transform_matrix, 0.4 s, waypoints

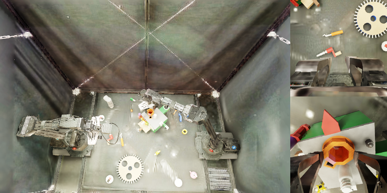R 217 -35 119, -16 -8 -98, 46 -89 0, 50. L 2 254 274, 0 -29 -96, -100 0 0, 24. Camera -223 0 1250, 44 0 -90, 2 -100 1
right matrix: 0.872 0.463 -0.162 0.217 0.455 -0.887 -0.084 -0.035 -0.182 -0.001 -0.983 0.119; gripper: 0.050
left matrix: 0.003 -1.000 -0.001 0.002 -0.957 -0.002 -0.290 0.254 0.290 0.002 -0.957 0.274; gripper: 0.024

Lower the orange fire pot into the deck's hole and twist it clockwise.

right matrix: 0.981 0.029 -0.189 0.218 0.030 -1.000 0.003 -0.036 -0.189 -0.009 -0.982 0.119; gripper: 0.007
left matrix: 0.004 -1.000 -0.001 0.002 -0.956 -0.003 -0.292 0.254 0.292 0.002 -0.956 0.275
